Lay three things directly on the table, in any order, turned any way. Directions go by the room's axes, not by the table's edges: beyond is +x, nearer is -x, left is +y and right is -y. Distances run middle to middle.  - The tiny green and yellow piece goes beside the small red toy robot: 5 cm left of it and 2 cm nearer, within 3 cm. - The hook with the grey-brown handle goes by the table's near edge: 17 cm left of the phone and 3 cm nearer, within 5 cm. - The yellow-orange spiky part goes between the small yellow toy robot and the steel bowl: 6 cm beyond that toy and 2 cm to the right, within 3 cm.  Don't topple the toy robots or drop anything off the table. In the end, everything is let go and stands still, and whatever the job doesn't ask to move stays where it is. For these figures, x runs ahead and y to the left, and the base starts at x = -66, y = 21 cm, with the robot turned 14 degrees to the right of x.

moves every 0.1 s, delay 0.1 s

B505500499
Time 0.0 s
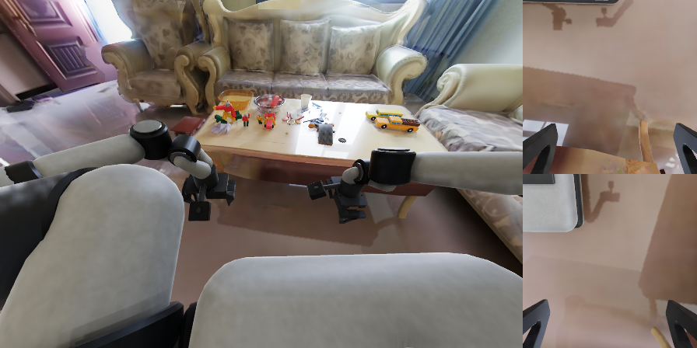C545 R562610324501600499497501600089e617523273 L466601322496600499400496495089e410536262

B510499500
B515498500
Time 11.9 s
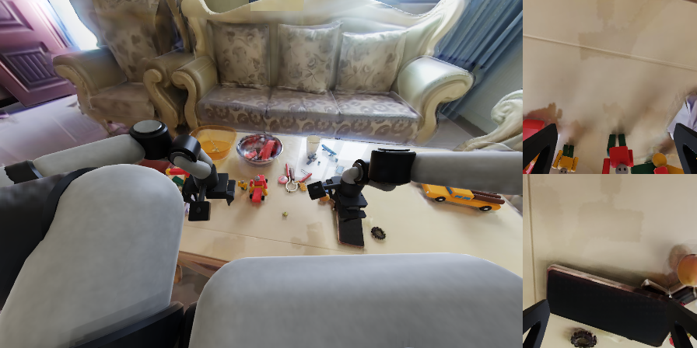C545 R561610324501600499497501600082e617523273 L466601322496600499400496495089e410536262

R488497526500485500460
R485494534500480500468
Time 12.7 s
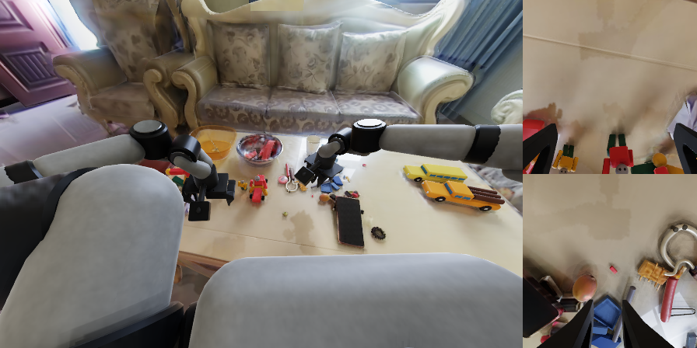C545 R549607350500600501434500575021e609526287 L466601322496600499400496495089e410536262

R481507534499466500500
R481508534499467500500
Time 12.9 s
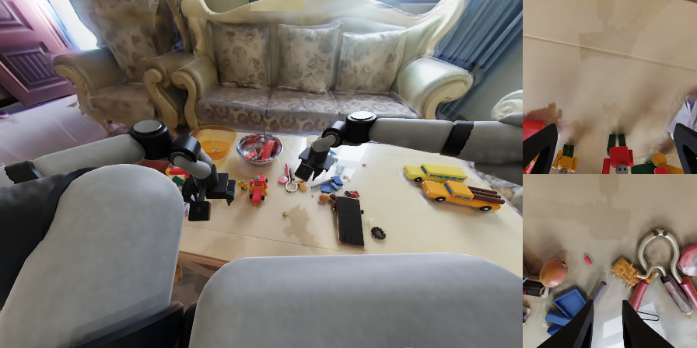C545 R546608357500600500418500557021e604530293 L466601322496600499400496495089e410536262

R480512534500469500500
R479514533500470501500
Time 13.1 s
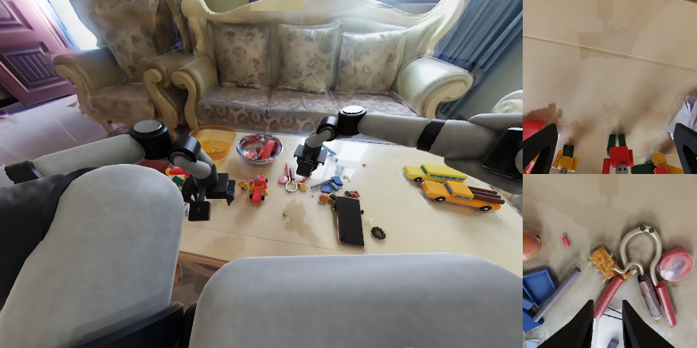C545 R543609364500600501407500536021e598534299 L466601322496600499400496495089e410536262

R480518527499475501500
R480520522499481501500
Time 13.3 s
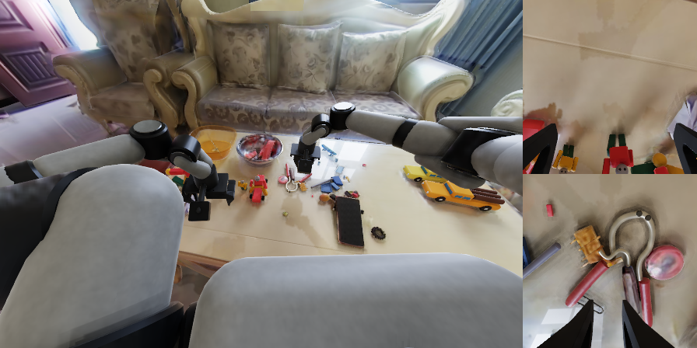C545 R540612371501600501401501517021e590539305 L466601322496600499400496495089e410536262

R484520512499487501500
R488519505499491502500
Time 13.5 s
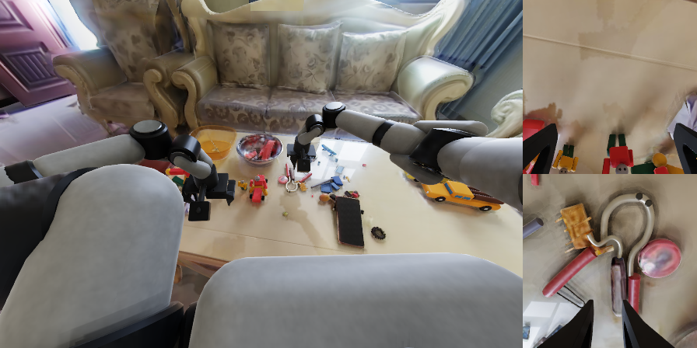C545 R537616376501600501400501505021e582542309 L466601322496600499400496495089e410536262

R493511501499495502500
R498505499
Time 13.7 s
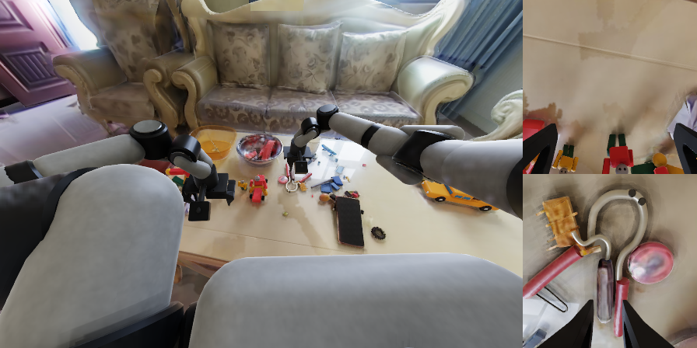C545 R535619376499600501400499499021e577544311 L466601322496600499400496495089e410536262

hold
hold
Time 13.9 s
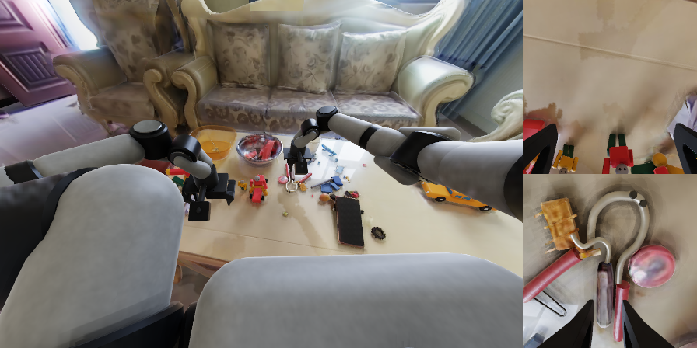C545 R535619376499600500400499499021e577545311 L466601322496600499400496495089e410536262

hold
R502507498500502500500
R505514496500504500500
R505520495500504500500
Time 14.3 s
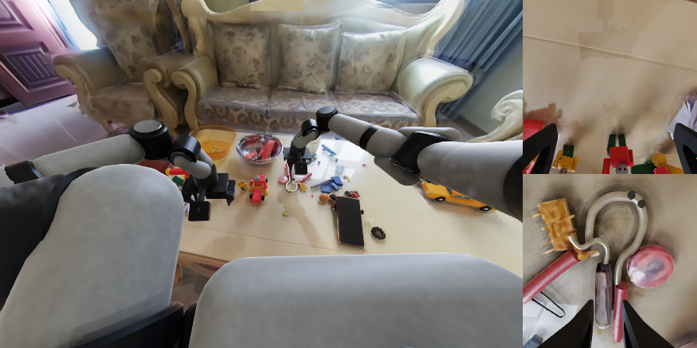C545 R535620376499600500400499500021e577546310 L466601322496600499400496495089e410536262

R505523496500503499500
R502519498
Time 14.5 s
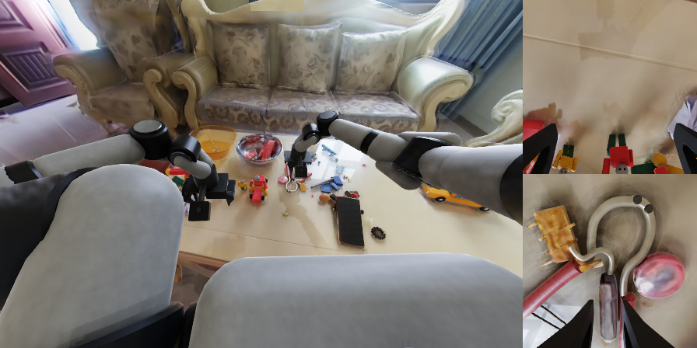C545 R536624375499600500400499503021e578548310 L466601322496600499400496495089e410536262

R500513499
R499507500500500500494
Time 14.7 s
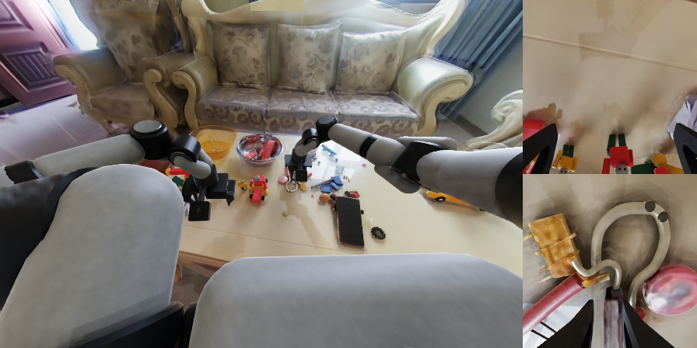C545 R537628375500600500400500503021e578549309 L466601322496600499400496495089e410536262

R500503500500501500494
R500500501500501500490
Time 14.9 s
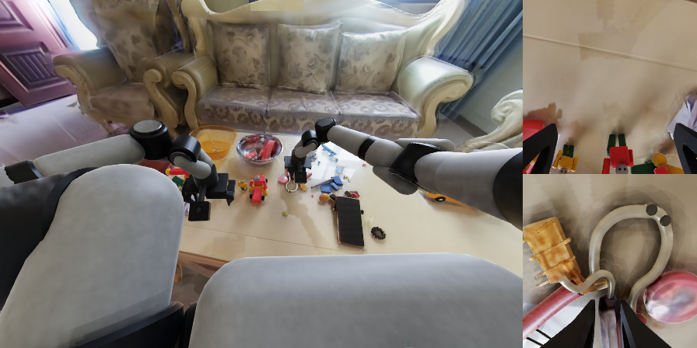C545 R537629375500600500400500503018e578550309 L466601322496600499400496495089e410536262

R500500501500500500491
R500500500500500500491
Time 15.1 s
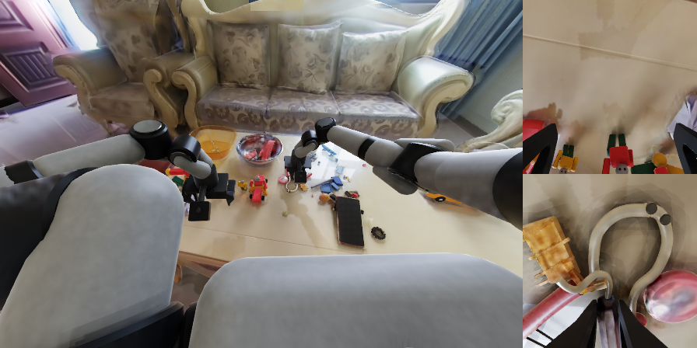C545 R537629375500600500400500504016e578550309 L466601322496600499400496495089e410536262

R500500501500500500495
R500500500500500500495
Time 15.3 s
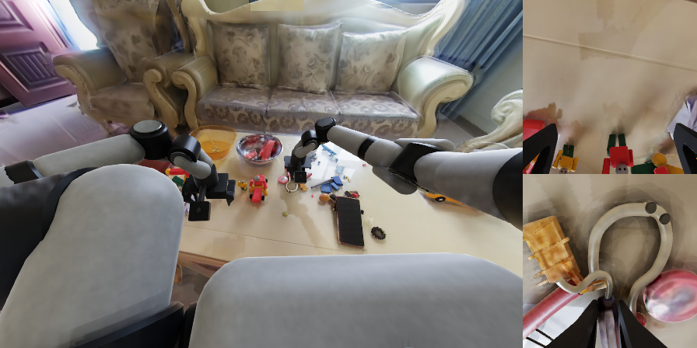C545 R537629375500600500400500504016e578550309 L466601322496600499400496495089e410536262

R500500500500500500495
R500500500500500500504
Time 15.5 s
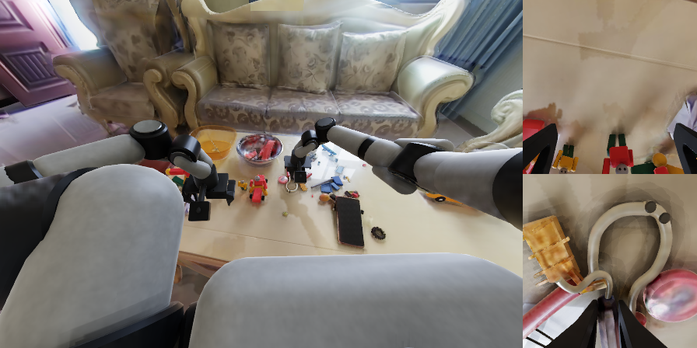C545 R537629375500600500400500504016e578550309 L466601322496600499400496495089e410536262

hold
hold
R500491500
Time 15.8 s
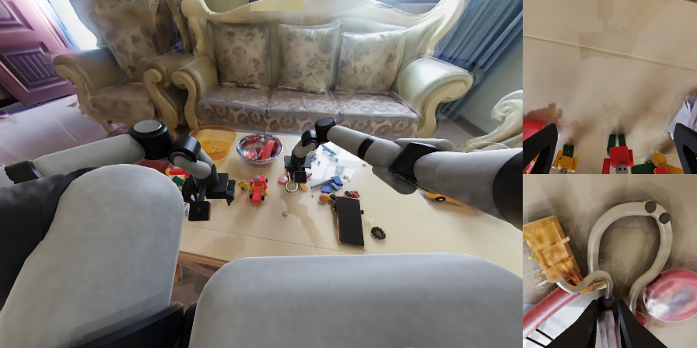C545 R537629375500600500400500504016e578550309 L466601322496600499400496495089e410536262

R500482500
R501471488
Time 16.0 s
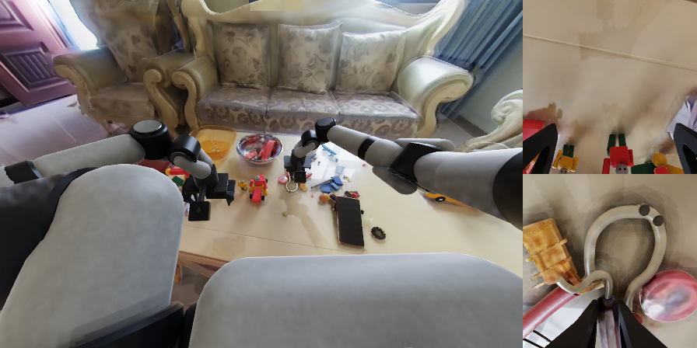C545 R536628374499600499400499504016e579549309 L466601322496600499400496495089e410536262

R503463479
R506471460
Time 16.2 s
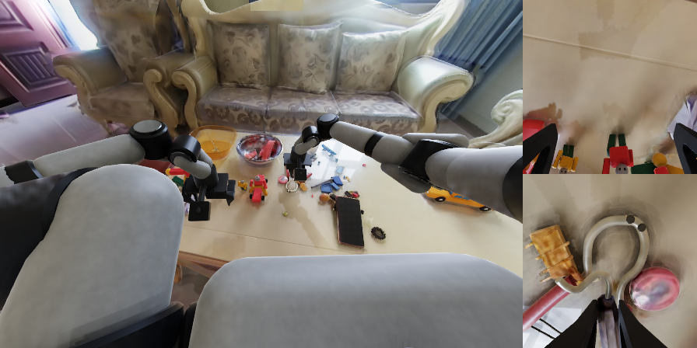C545 R535622371498600499400498503016e583546308 L466601322496600499400496495089e410536262

R510480448
R510490439
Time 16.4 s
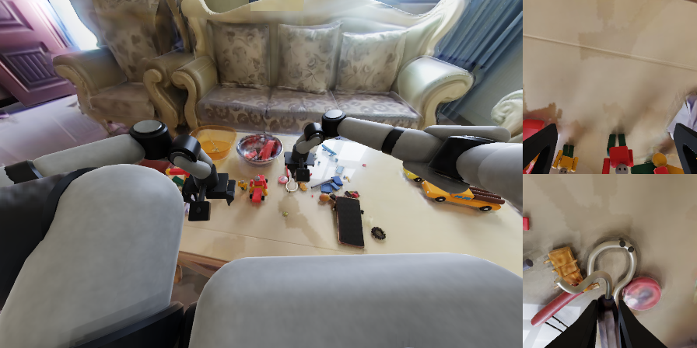C545 R535616362498600501400498503016e592541303 L466601322496600499400496495089e410536262

R510495439
R508499438
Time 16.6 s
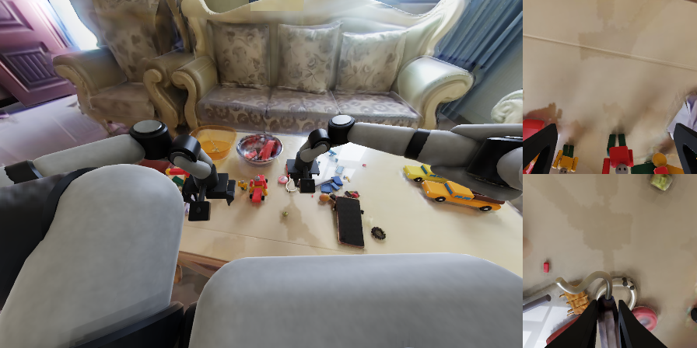C545 R536615349499600500400499503016e600537297 L466601322496600499400496495089e410536262

R504499439
R504503440
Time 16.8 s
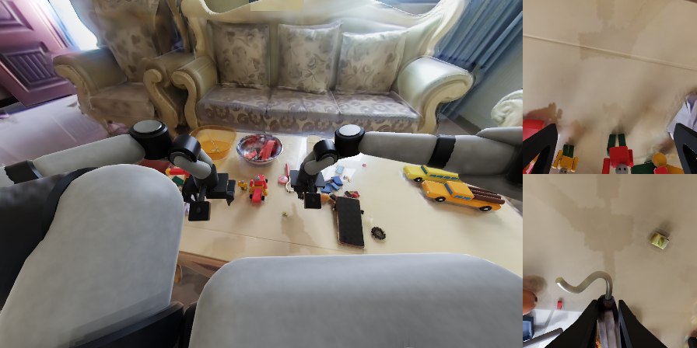C545 R537615336499600499400499503016e606533291 L466601322496600499400496495089e410536262

R505508441
R504513445
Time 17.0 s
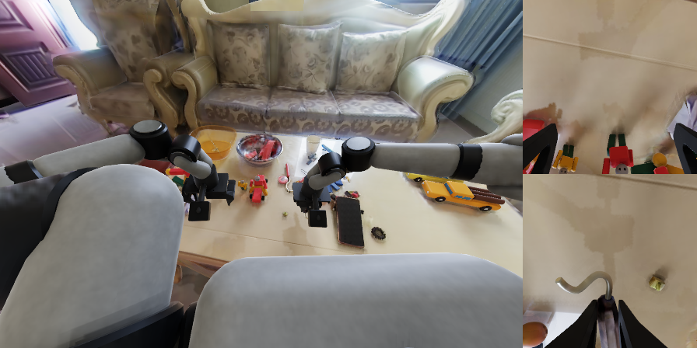C545 R538616323499600500400499503016e611531285 L466601322496600499400496495089e410536262

R503516450
R502522463
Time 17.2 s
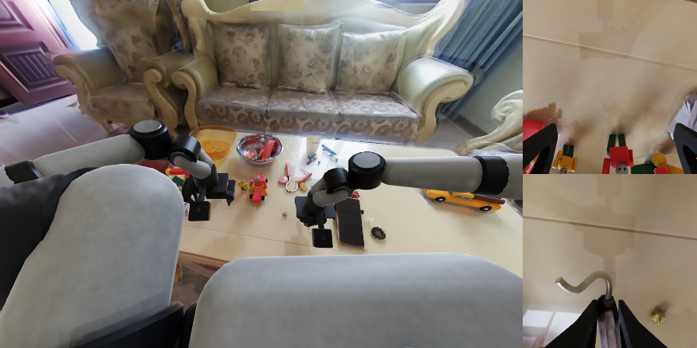C545 R539618313500600500400500503016e613530281 L466601322496600499400496495089e410536262

R501525475
R500521490e497505503
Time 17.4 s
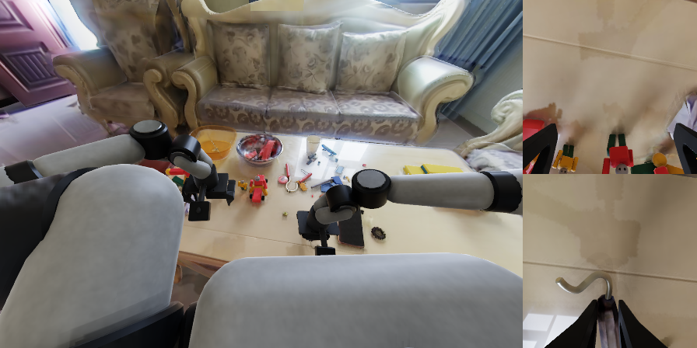C545 R539623305500600500400500503016e614531278 L466601322496600499400496495089e410536262

R499517496e495502506
R500508503501500500515
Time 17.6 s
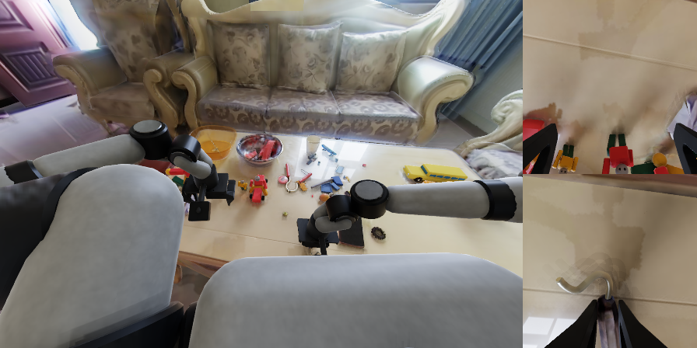C545 R540628302500600498400500504016e614532278 L466601322496600499400496495089e410536262

R499501506502500500515
R501500503501500500511
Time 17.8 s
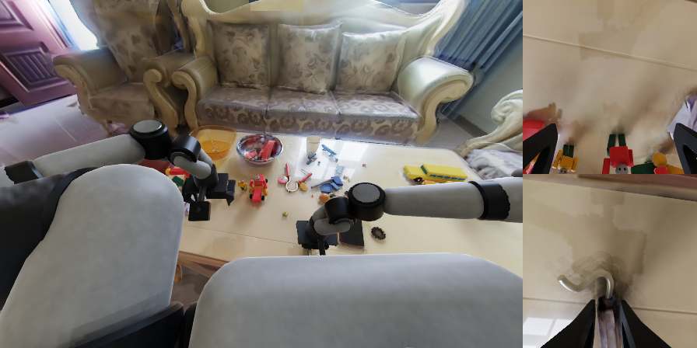C545 R539629302499600498400500504023e614532279 L466601322496600499400496495089e410536262

R501500503
R501500502
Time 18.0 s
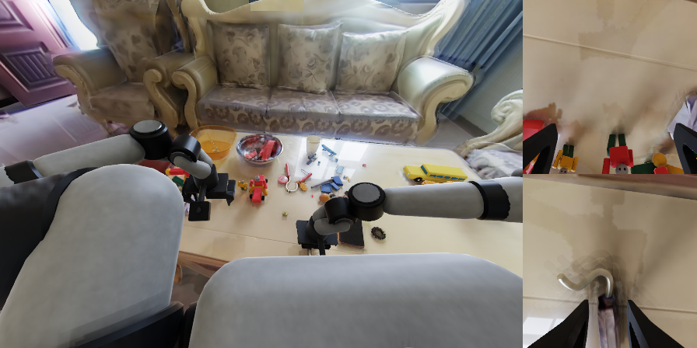C545 R539629302499600499400499504029e614532279 L466601322496600499400496495089e410536262

R501500502
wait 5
R500490500 L509501504500500500460
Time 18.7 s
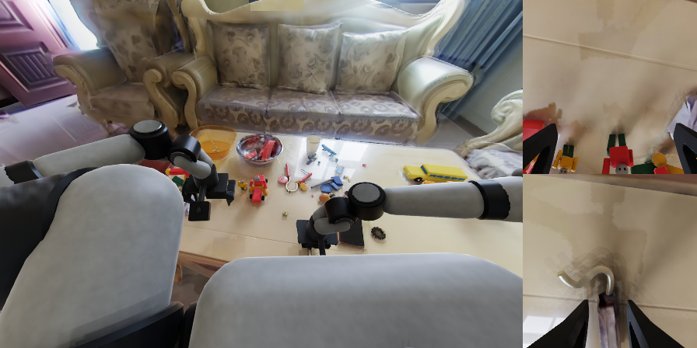C545 R539629303499600499400499504029e614532279 L466601322496600499400496495089e410536262

R500480500 L518502508500500500460
R514467503 L535503515500499498467
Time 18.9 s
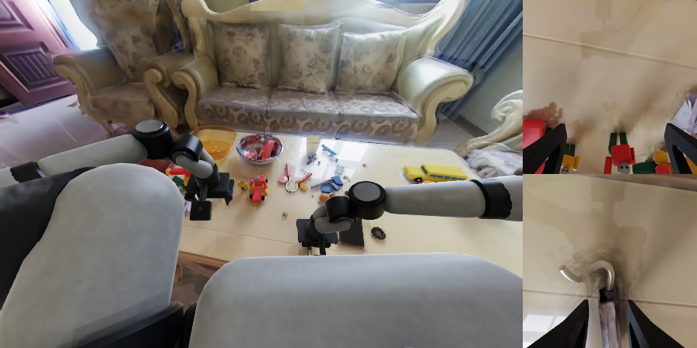C545 R539627303499600500400499504029e614531279 L468601323495600499400495495065e411539263

R530461506 L545503521500499498487e521531532
R549463512 L557504525e529520542
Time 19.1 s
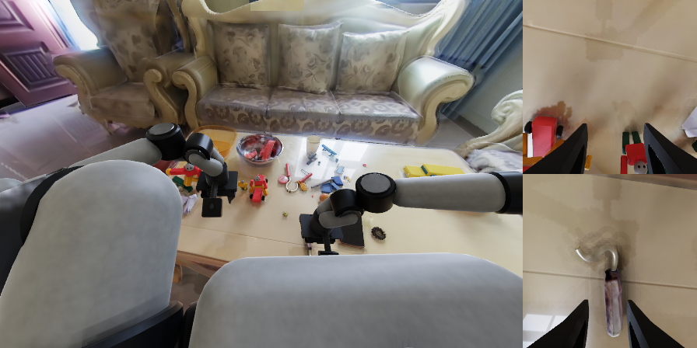C545 R543620304499600500400499503029e615525275 L474603326496600498400496495042e414546268

R556467513e502457462 L560501531
R560472513e499465465 L562502533503499498500
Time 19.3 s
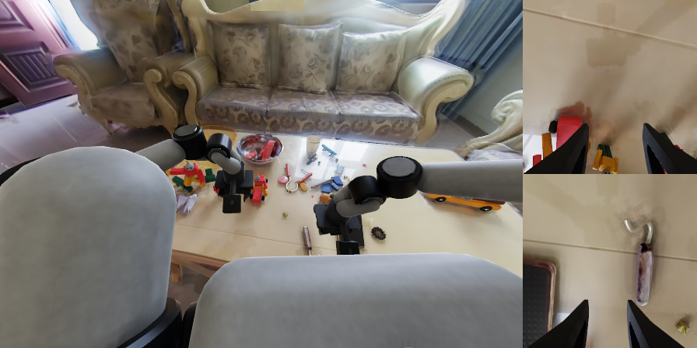C545 R552613307499600500400499502029e617517268 L485605330497600497400497494041e420550277

R562473515 L563505530502499498500
R552478513 L562509527e546509539
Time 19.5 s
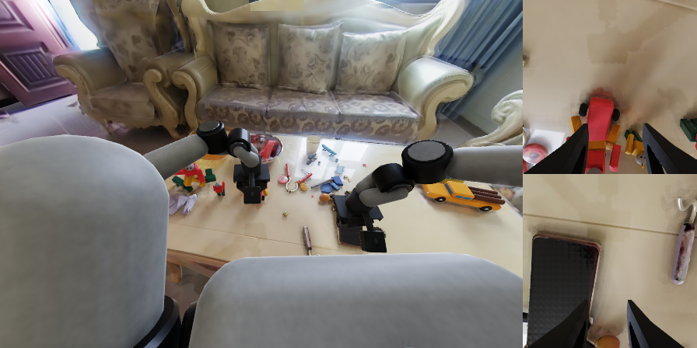C545 R564608311500600501400500503029e617510261 L497606337498600498400498493041e427553286

R545484508 L563509527501500498500
R532490506 L563510528
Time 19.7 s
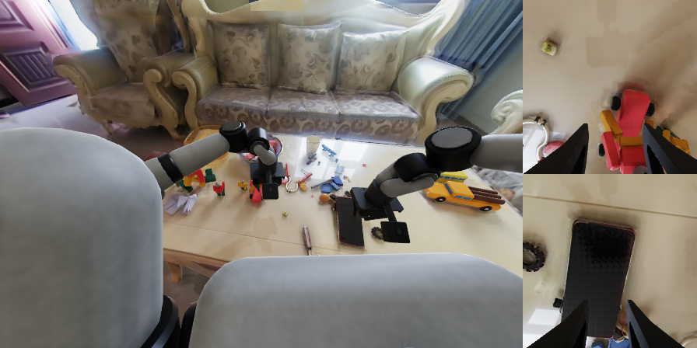C545 R575604314499600500400499504029e617507257 L508609343497600498400497493041e436556293

R523493505 L564513525501499498500e555503529
R511497501 L562517522e556495526
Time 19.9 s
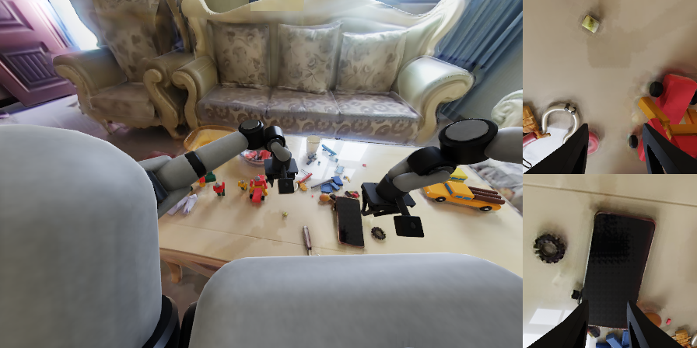C545 R580602315499600500400499504029e617506256 L519612349499600499400498491041e447558299

R504499499 L560514524501500498500
R499500498 L552512521
